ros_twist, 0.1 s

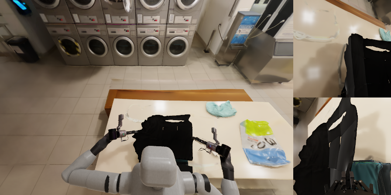R 352 -363 268, 62 51 -59, -13 -68 -72, 9. L 408 157 268, 44 -57 -69, -10 -80 59, 10. Camera -88 53 1289, 67 0 -74, 0 -100 0

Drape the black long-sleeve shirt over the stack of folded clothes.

right_twist: {linear: {x: -0.103, y: -0.201, z: -0.113}, angular: {x: -0.04, y: -0.02, z: -0.08}}
right_gripper: {position: 0.000}
left_twist: {linear: {x: -0.051, y: -0.121, z: -0.114}, angular: {x: -0.13, y: -0.03, z: -0.08}}
left_gripper: {position: 0.000}
